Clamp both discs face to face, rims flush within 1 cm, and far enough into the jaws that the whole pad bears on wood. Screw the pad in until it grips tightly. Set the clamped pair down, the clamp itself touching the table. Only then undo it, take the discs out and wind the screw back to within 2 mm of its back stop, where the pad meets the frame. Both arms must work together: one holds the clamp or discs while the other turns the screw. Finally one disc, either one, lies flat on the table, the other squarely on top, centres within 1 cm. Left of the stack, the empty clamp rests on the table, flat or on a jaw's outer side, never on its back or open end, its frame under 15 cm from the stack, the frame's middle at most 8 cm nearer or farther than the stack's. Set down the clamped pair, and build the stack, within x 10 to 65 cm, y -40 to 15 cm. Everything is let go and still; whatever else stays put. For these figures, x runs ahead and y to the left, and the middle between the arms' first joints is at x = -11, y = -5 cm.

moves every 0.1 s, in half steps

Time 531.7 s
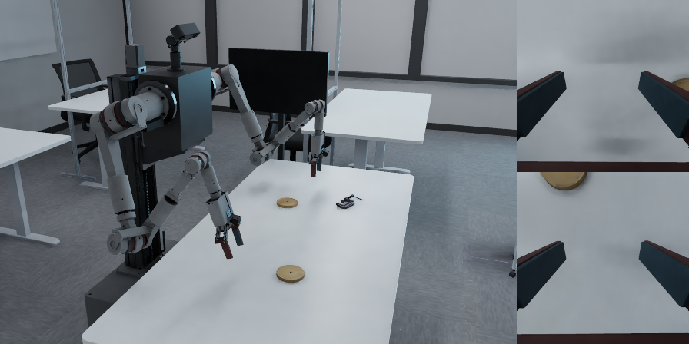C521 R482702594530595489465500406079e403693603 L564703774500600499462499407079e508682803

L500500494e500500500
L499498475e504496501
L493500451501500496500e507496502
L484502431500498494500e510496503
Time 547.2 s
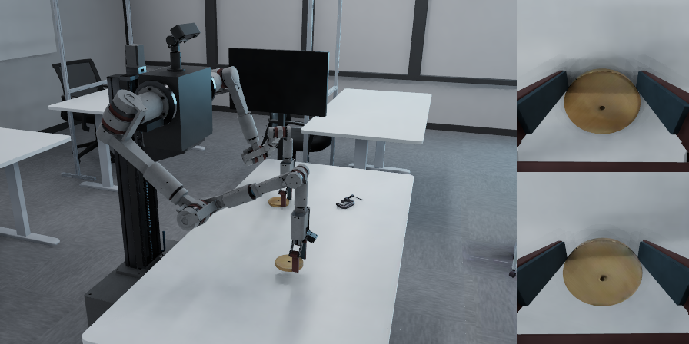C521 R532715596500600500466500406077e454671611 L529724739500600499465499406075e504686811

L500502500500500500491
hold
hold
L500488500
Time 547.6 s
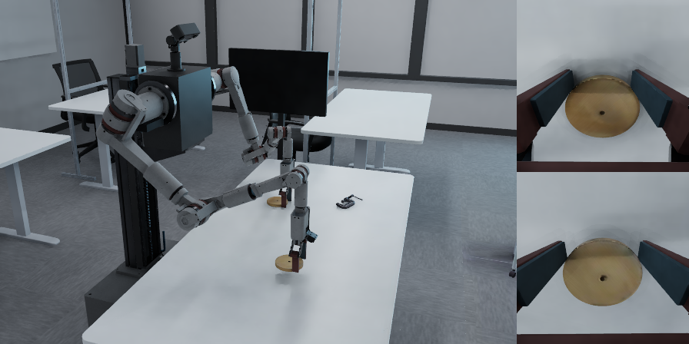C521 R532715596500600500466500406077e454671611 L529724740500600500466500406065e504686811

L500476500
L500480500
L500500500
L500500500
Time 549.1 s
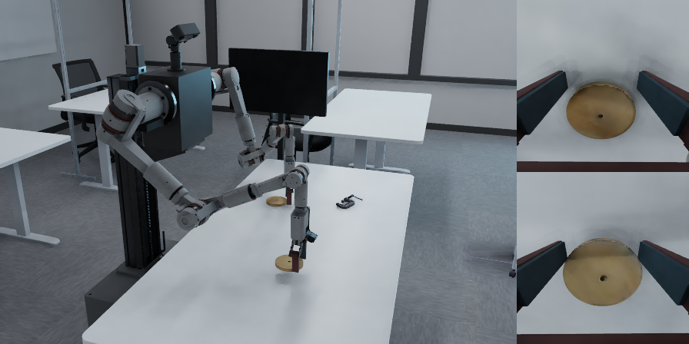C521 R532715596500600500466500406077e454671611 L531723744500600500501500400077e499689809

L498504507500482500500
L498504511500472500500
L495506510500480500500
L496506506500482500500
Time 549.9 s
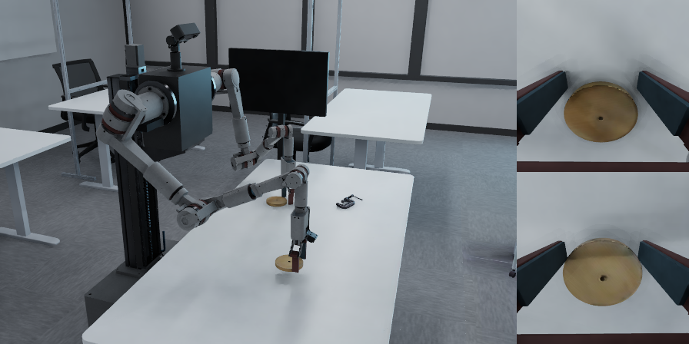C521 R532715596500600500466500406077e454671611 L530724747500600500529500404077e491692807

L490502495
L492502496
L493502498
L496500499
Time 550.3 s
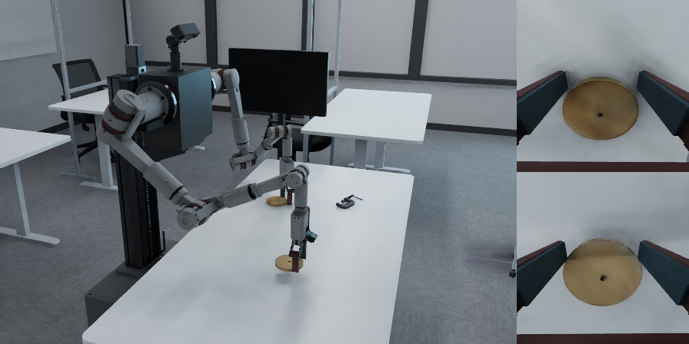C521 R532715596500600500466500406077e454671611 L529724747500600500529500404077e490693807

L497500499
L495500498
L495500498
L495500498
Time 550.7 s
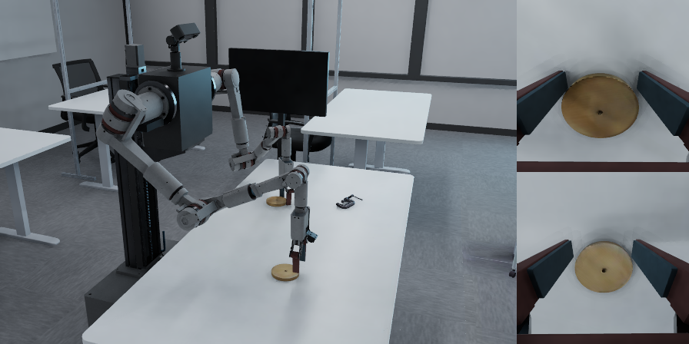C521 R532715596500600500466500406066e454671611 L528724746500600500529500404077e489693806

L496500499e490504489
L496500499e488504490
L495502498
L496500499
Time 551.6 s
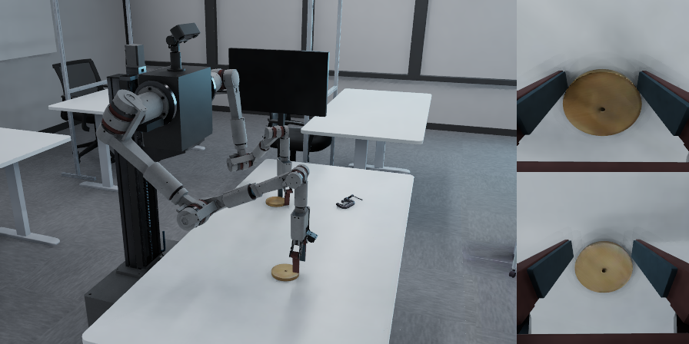C521 R532715596500600500466500406066e454671611 L526724746500600500529500404077e487694805

L496500499500500500489e490504489
L497500499501500502490e489504487
L497502499501500502491
L500500500500500500491
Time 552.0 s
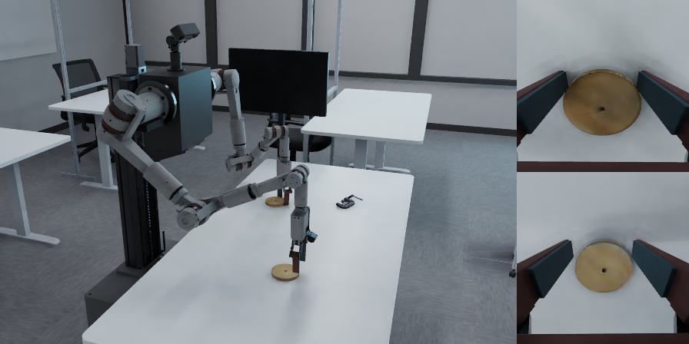C521 R532715596500600500466500406066e454671611 L525724746500600500529500404076e486694803

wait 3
L500492500
L500484500
L502486487500504500490
L504492475500506500490
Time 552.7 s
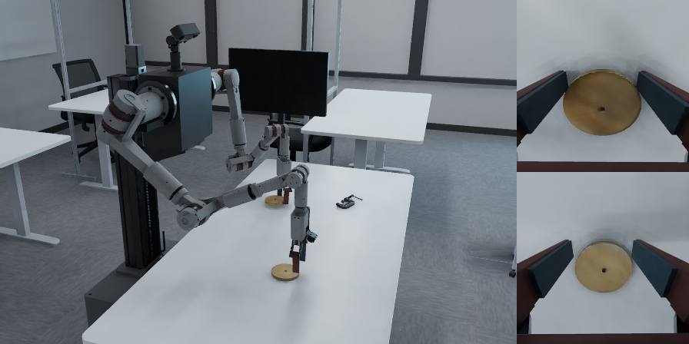C521 R532715596500600500466500406066e454671611 L525722744499600500528501404076e486694801

L505494473499508498490
L505494473499508498490
L503494473500508500490
L503492473500508500490
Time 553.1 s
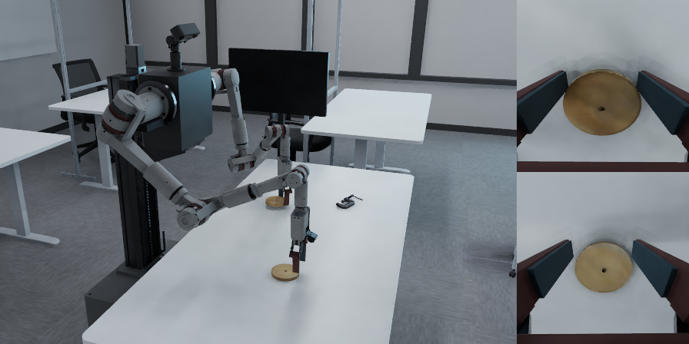C521 R532715596500600500466500406066e454671611 L526721739500600501522501403076e489692797

L504494477500506500490
L504496477500508500490
L503498473500508500490
L504498471500506500490
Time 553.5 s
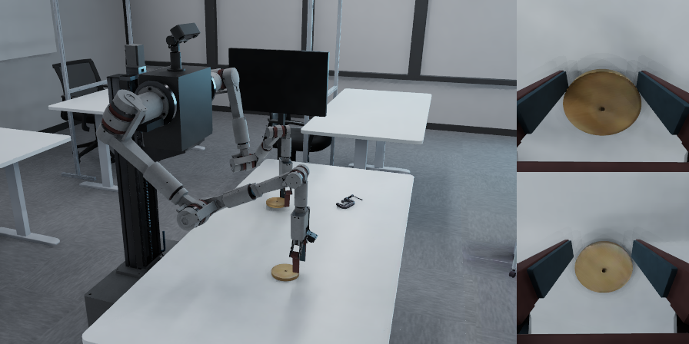C521 R532715596500600500466500406066e454671611 L527721734500600501518501402076e491691794

L505498473500506500490
L503500473500508500490
L503500473500508500490
L504498475500506500490
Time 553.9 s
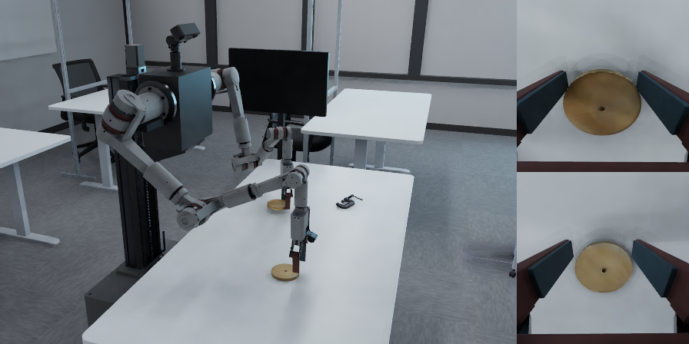C521 R532715596500600500466500406066e454671611 L527721728500600501512501401076e494689790

L504498475500506500490
L505500473500506500490
L505500473500508500490
L503498473500508500490e523486494
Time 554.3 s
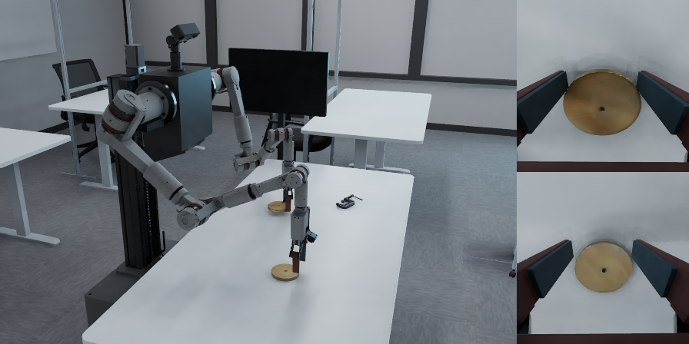C521 R532715596500600500466500406066e454671611 L528721721499600500506500400076e496687786

L505498473500506500490e526486495
L505500473500506500490
L504500475500506500490
L504498475500508500490
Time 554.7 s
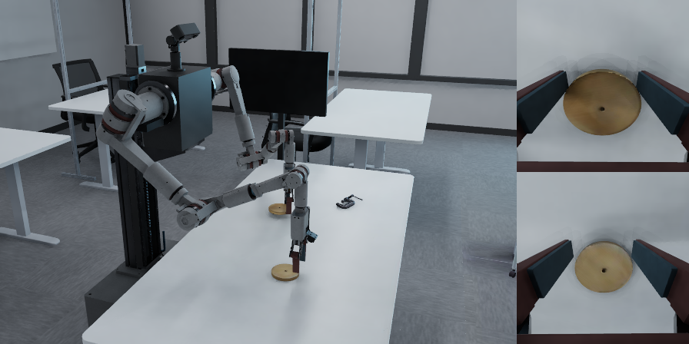C521 R532715596500600500466500406066e454671611 L529721716499600501502501400075e500684784

L505500473500508500490
L505500473499506498490e525482493
L503498473500506500490e528482494
L506498475500508500490
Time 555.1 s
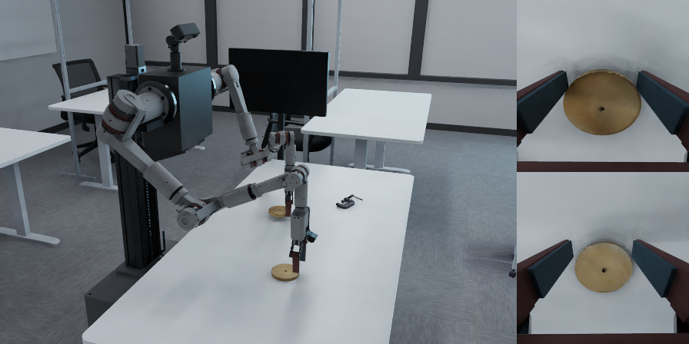C521 R532715596500600500466500406066e454671611 L529721710499600500496500400075e504681781

L505500473500508500490
L504500475
L504500475500506500490
L503500473500508500490e522480490
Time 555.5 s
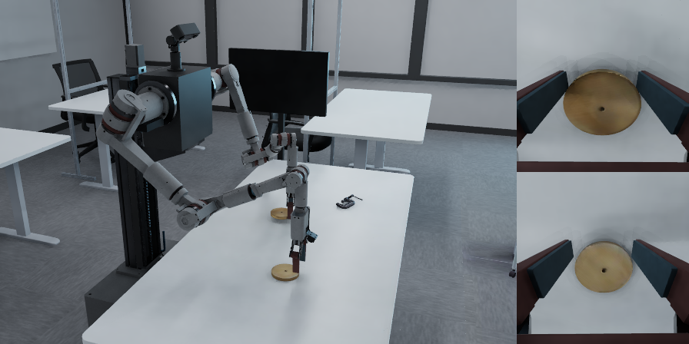C521 R532715596500600500466500406066e454671611 L531721704499600500491500400075e506678778

L503498473500506500490e524478489
L506498475501506497490
L505500473502508499490
L504500471500508500490
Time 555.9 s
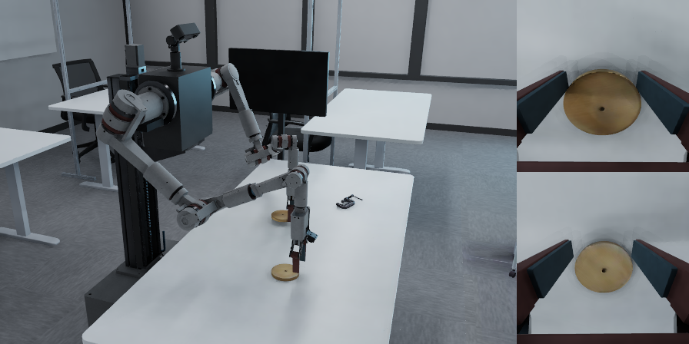C521 R532715596500600500466500406066e454671611 L532721698500600501486501401075e509675774

L504498475500506500490
L504498475500506500490
L503500473500506500490
L503500473500506500490
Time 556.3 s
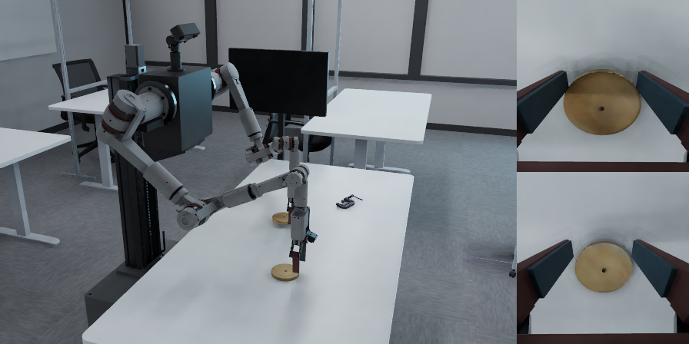C521 R532715596500600500466500406066e454671611 L532721694500600501482501402075e510672770

L505498473500508500490e517478488
L505498473500508500490e517476488
L506498475499506498490
L504500475500506500490
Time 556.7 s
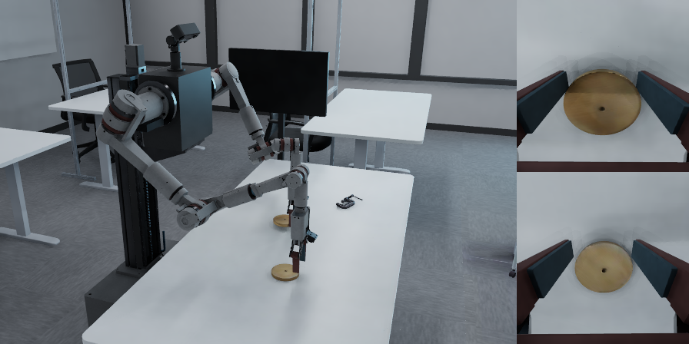C521 R532715596500600500466500406066e454671611 L533721687499600500476500403075e512667766

L503500473500506500490
L503500473500506500490
L503502473500508500490
L505502473500508500490
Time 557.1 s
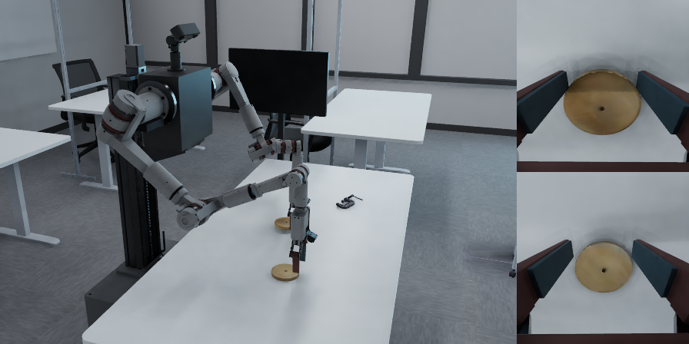C521 R532715596500600500466500406066e454671611 L534721682500600500472500404075e513664762

L503502473500506500490
L502502482
L503508484500504500490
L502516482500506500490e505486490
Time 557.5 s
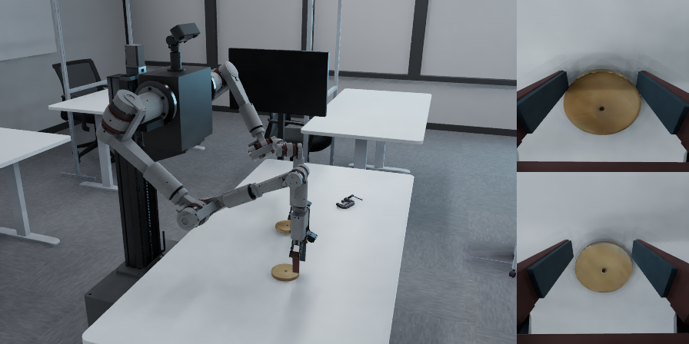C521 R532715596500600500466500406066e454671611 L535723677499600500467500405075e513661759

L500512487
L501508497
L502506499
L500504500500500500494
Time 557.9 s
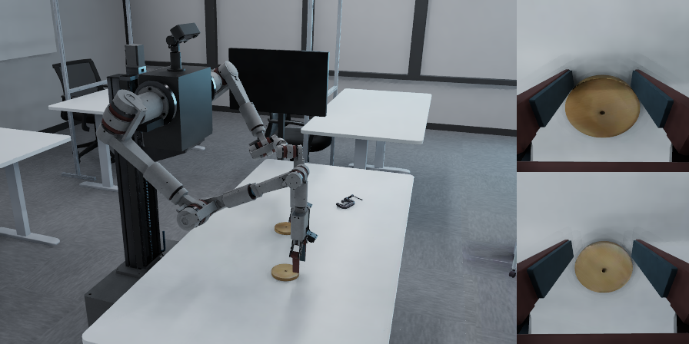C521 R532715596500600500466500406066e454671611 L535724676500600500467500406066e514660758

hold
L500502500500502500512
L500502500500502500511
L500500500500500500508
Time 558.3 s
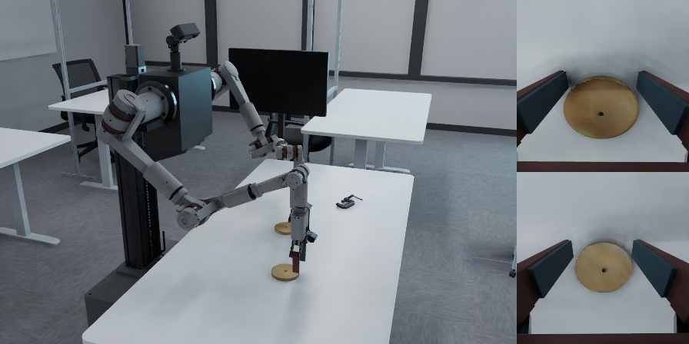C521 R532715596500600500466500406066e454671611 L535724675500600500466500406076e513660758

hold
hold
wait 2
L504500499
L509500497
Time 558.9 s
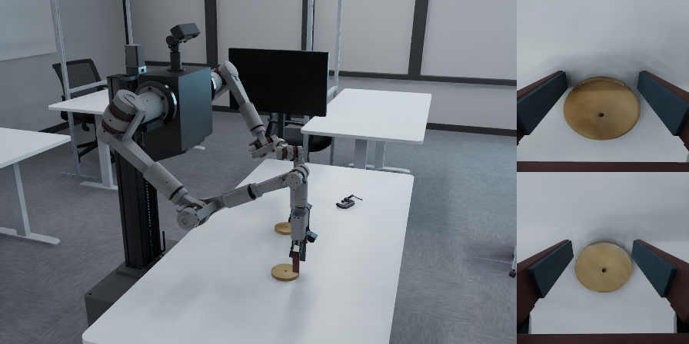C521 R532715596500600500466500406066e454671611 L535725675500600500466500406077e514660758

L509488497
L506476498
L505472496
L506480498
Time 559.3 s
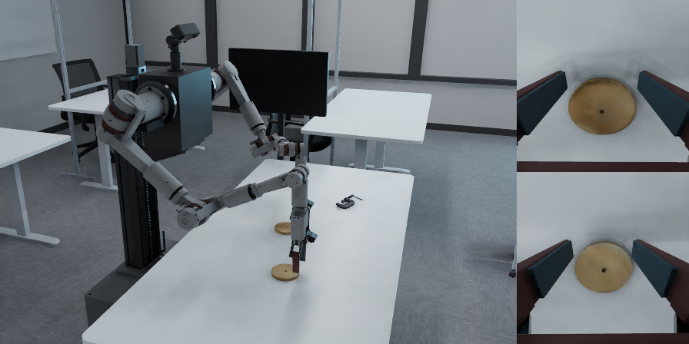C521 R532715596500600500466500406066e454671611 L537721675500600500466500406077e515658757

L502480499500500500482
L499474498500500500482
L499472498500500500487
L500472500
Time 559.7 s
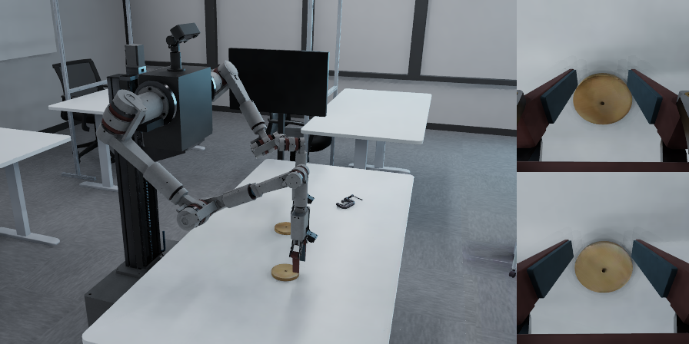C521 R532715596500600500466500406066e454671611 L537716675500600501466500406058e516656756

L500472500e515484501
L499484498e514488503
L502494499
hold
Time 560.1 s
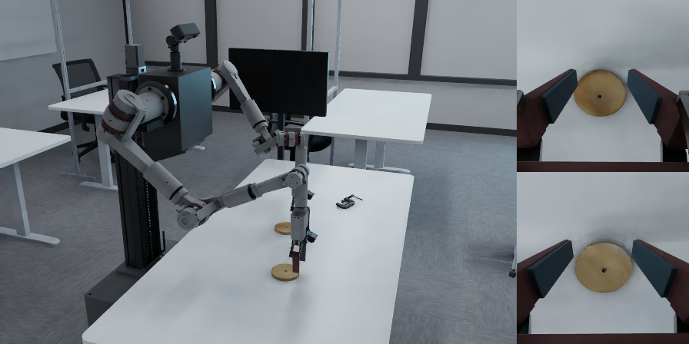C521 R532715596500600500466500406066e454671611 L536712674499600500466499406058e518654757

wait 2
L518504515500490500500e507502512
L571512555501464504500e527504539
L631516608502436510500e549502571
L672510652502412512500e564496600
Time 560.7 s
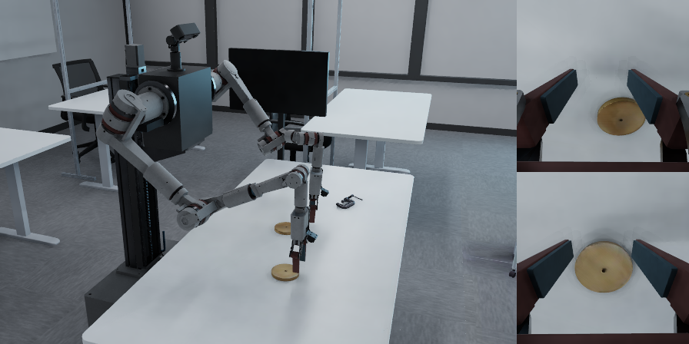C521 R532715596500600500466500406066e454671611 L555715690494600500501500400058e524654767

L692498684500398511500e566488618
L688482696496398508500e560484625
L664468687494408506500e548478615
L626466659494426506500e536478593
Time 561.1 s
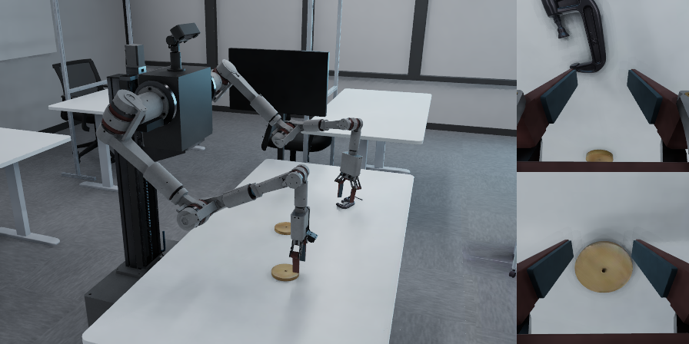C521 R532715596500600500466500406066e454671611 L592711730490599492567501426058e536651790

L575476601497454503500e520484556
L529490538500484500500e508494523
L506496506
L500500500
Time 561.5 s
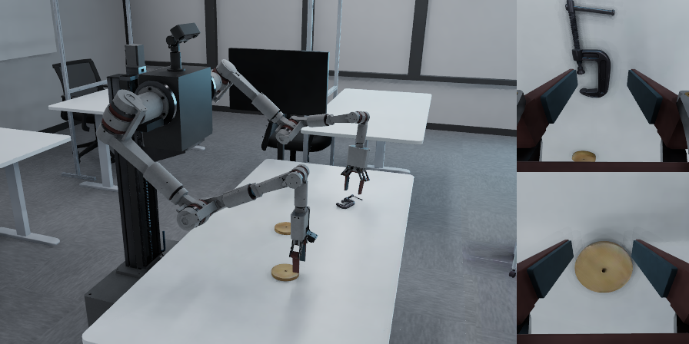C521 R532715596500600500466500406066e454671611 L599709739491599490577501436058e538649796

hold
hold
L499512498500498500487
L498522494500498500487
L496526495500500500491
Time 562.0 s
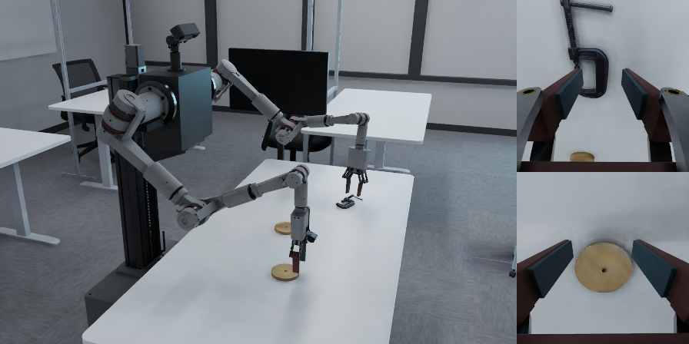C521 R532715596500600500466500406066e454671611 L599710738491599489577500436046e538649796

L496526495500500500490
L496526495500498500490
L496526495500500500493
L497526497
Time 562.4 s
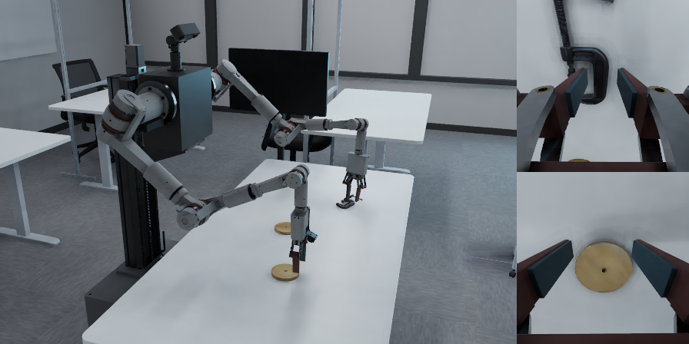C521 R532715596500600500466500406066e454671611 L598716737491599489578500437036e536652796

L497528497
L497526497
L495518498
L497510499
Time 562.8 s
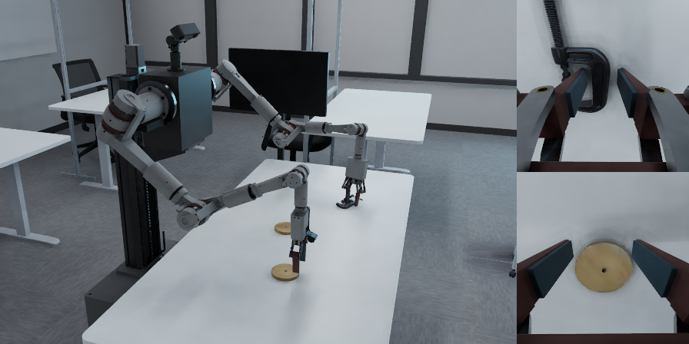C521 R532715596500600500466500406066e454671611 L598721736491599489578500437036e536653795

hold
hold
L500500500500500500464
L500500500500500500464
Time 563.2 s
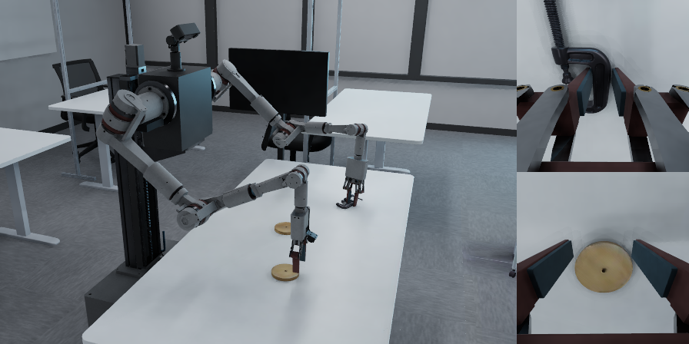C521 R532715596500600500466500406066e454671611 L598721736491599489578500437023e535653795

L499500498498500501477
L499500498500500500479
L500500500500500500479
L500500500500500500479
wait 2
L500488500
L500476500
L500472500
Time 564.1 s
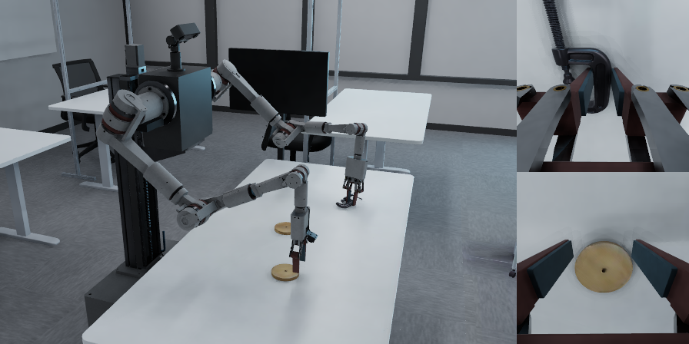C521 R532715596500600500466500406066e454671611 L597719736491599490577501436021e536653795

L502472499
L502472499
L502470499
L500470500
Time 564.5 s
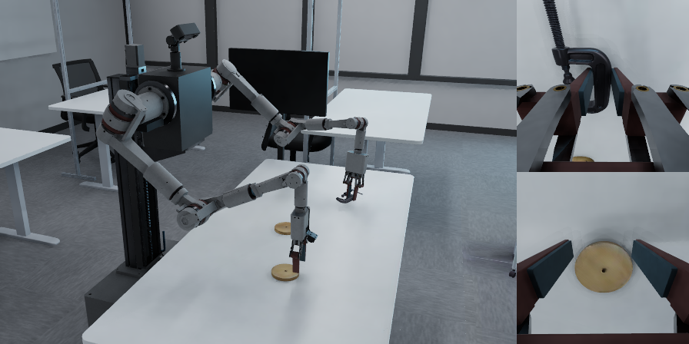C521 R532715596500600500466500406066e454671611 L597713736491599490577501436021e537651795

L502470499
L502472499
L502472499
L502472499
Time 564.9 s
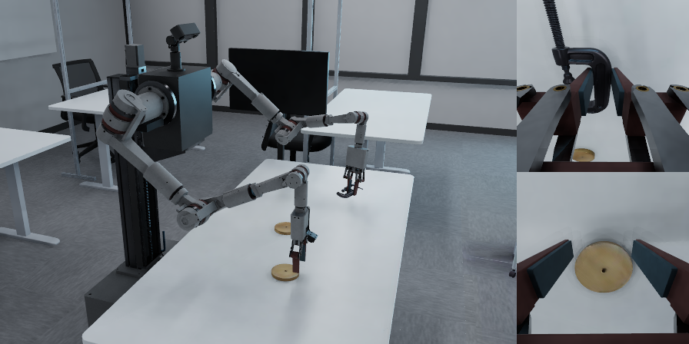C521 R532715596500600500466500406066e454671611 L597707736491599490577501436021e538649795

L502470499
L500476500
L500490500
hold
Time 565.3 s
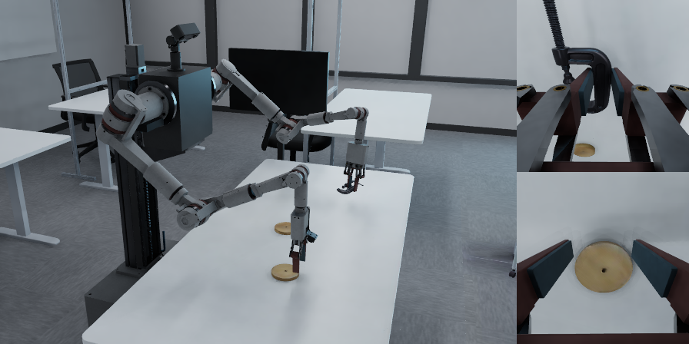C521 R532715596500600500466500406066e454671611 L597704736491599490577500436021e538648795

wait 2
L499498498e500500500
L495500491499508498490e497502499
L486500484497518497490e495508498
L477502478497528497490e493512498
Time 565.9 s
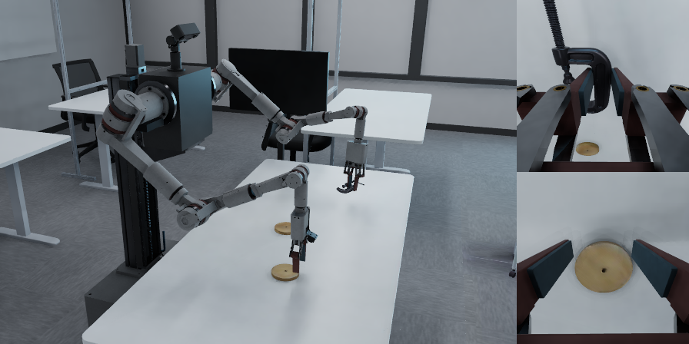C521 R532715596500600500466500406066e454671611 L596702734492599489571498430021e538649795

L473502472498536494490e492514496
L464504466495542493490e488520496
L455504459495548491490e484526497
L448504455494554489490e484526497
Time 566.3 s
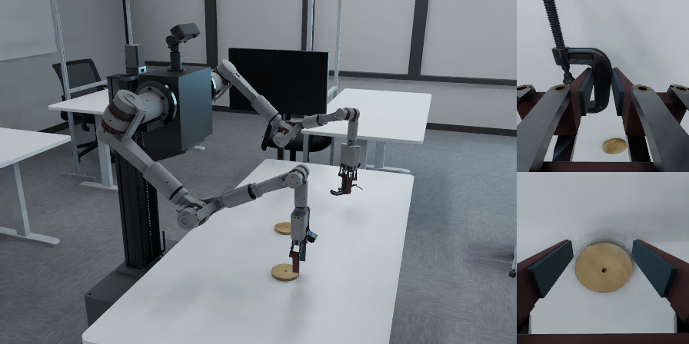C521 R532715596500600500466500406066e454671611 L588703726495599488542491410021e536653794

L438504452492560490490e482528498
L429504451492564490490e482528496
L422504450492568490490e479530495
L414502450492570490490e476530494
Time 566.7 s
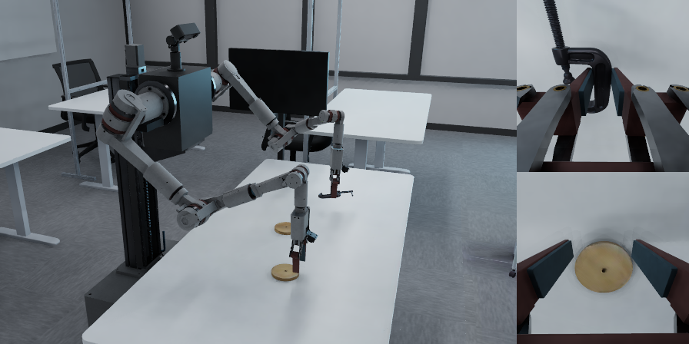C521 R532715596500600500466500406066e454671611 L573703715496599484491484402021e531659793

L408500451490572489490e475532494
L402498453487574488490e473532497
L395496457487574488490e473532497
L392494460488574490490e473530495
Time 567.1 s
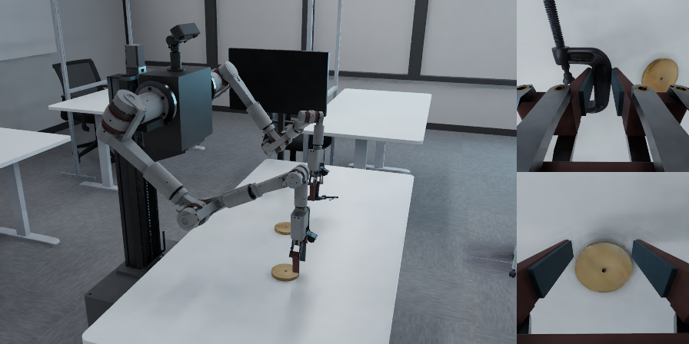C521 R532715596500600500466500406066e454671611 L551702705494597478437479425021e526666793

L391492463486572490490e473528495
L391490469485570488490e471530498
L394486477485568488490e473528497
L395484481483566489490e473526497
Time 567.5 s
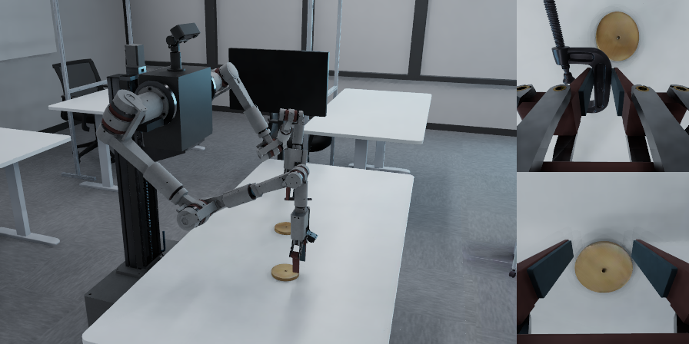C521 R532715596500600500466500406066e454671611 L528699699489595471406480471021e520671791

L402482487483560489490e474524499
L407484491484554491490e476522498
L417484494485550493490e478520499
L428482496487542492490e480516499
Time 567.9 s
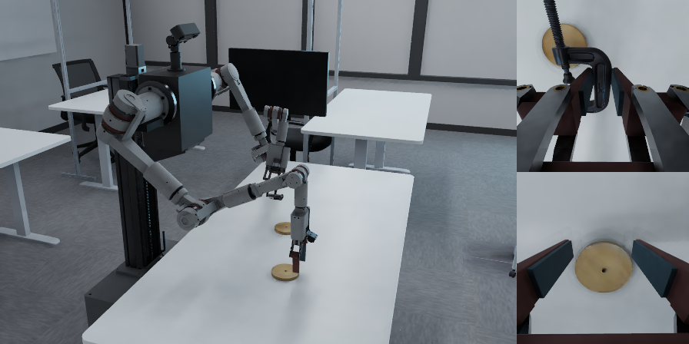C521 R532715596500600500466500406066e454671611 L509695697483592465402487513021e515676791

L438484499487536494490e482514498
L451488501490528495490e485512499
L466492500492518496490e489508500
L478494499495512498490e496504499
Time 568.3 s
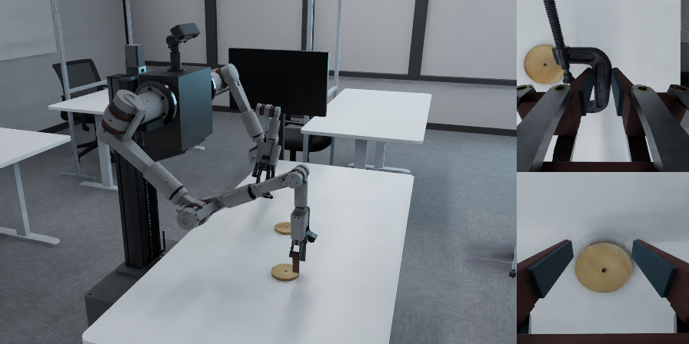C521 R532715596500600500466500406066e454671611 L500693697479591463406491532021e513678791

L492498501e499500498
hold
hold
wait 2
R501512497500500500512 L502506495488498507490
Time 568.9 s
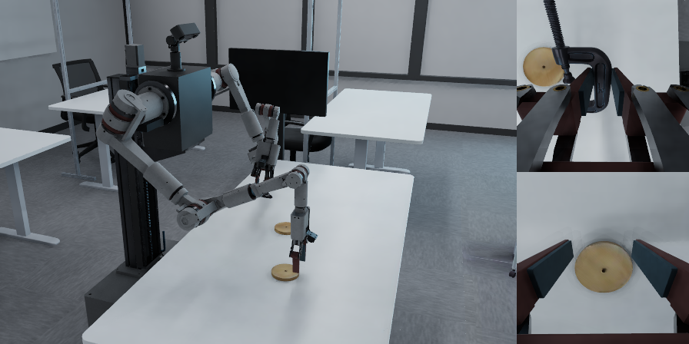C521 R532716596501600500466500406068e454671611 L498692696478589460406492534021e512679792

R501524497500500500512 L503512490475498513490
R499518498501500502508 L503514497483498511490
R499518498 L504514499483496511490
R499526498 L501514491473496514490
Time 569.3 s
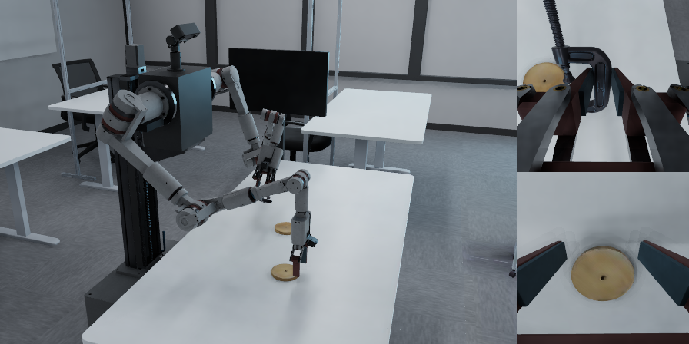C521 R532719595500600500466500406077e453672612 L499693694472580447407491535021e506685801

R500516500 L501512497483496511490
R498518501 L503516501484496510490
R500524500 L506514494475496513490e437532544
R500518500 L503512497483496511490e449526523
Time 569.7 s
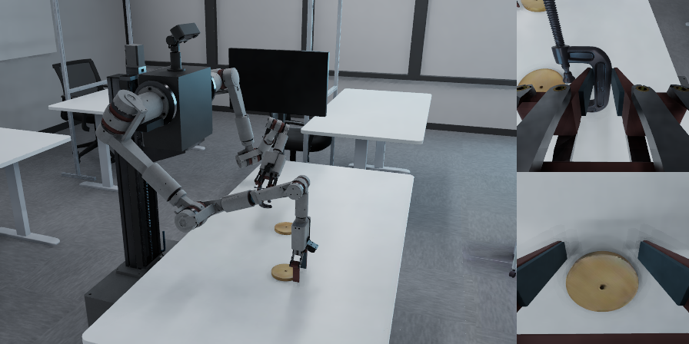C521 R532724595500600500465500406077e452673612 L500697693467566433407487534021e496690814

R491508503 L501514496481496511490
R483502506 L503512490471496515490
R485502505 L504518492470494517490
R487502505 L504522494470494517490
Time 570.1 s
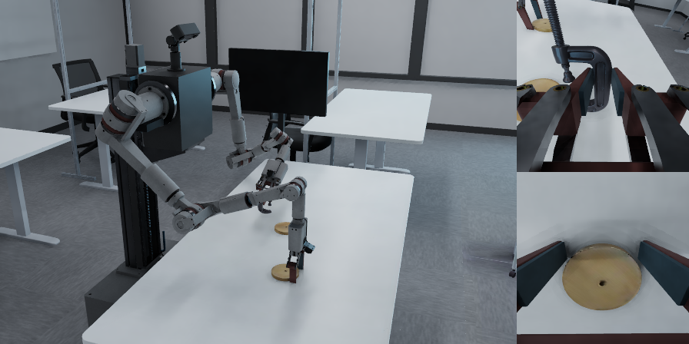C521 R530725596500600500466500406077e450675613 L500699690463546419407486534021e483695821

R491500503 L502520493470494517490
R492500503 L504520492470492517490
R494500502 L505520492472494517490
R496502501 L504520494472494517490
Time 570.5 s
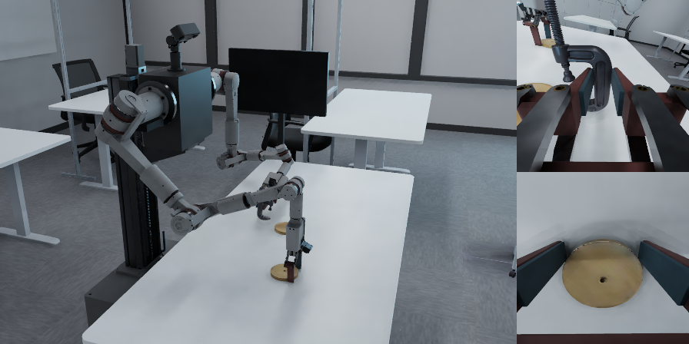C521 R528725597500600500466500406077e449676613 L501703689462521410408482534021e472697824

R496500501500500500489 L503524497483494512490
R496500501500500500489 L501528497494498506490
R498500501500500500491 L499520498
L502514499
